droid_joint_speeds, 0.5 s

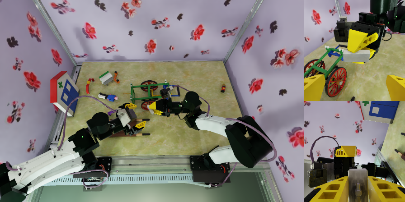R joints 32 82 29 56 -60 83, 216 -8 231, -1 100 2, 17 2 -99, 23. L joints -54 41 25 5 5 11, 177 51 240, 52 -83 -20, -85 -50 -17, 78. Camera -106 -5 847, 50 -1 -86, -1 -100 0

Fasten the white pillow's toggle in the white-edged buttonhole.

[0.00, 0.00, 0.00, 0.00, 0.00, 0.00, 1.00, -0.07, 0.26, 0.03, 0.22, -0.08, -0.03, 0.17]
